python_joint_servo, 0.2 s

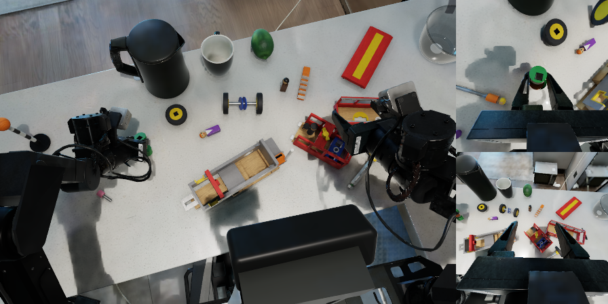R joints 33 76 -31 -27 -28 7, 343 -220 288, 83 7 -56, 8 -100 -1, 71. L joints -7 120 -55 -24 -14 11, 443 230 68, 48 -35 -80, -40 -90 16, 30. Camera 169 52 816, 26 -5 -96, -18 -98 0
right.servo_j([0.575, 1.322, -0.544, -0.474, -0.482, 0.131])
right.gripper.move(0.071)
left.servo_j([-0.119, 2.091, -0.961, -0.427, -0.251, 0.191])
left.gripper.move(0.030)

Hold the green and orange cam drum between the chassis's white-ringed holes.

right.gripper.move(0.070)
left.servo_j([-0.170, 2.089, -1.095, -0.154, -0.185, 0.109])
left.gripper.move(0.000)
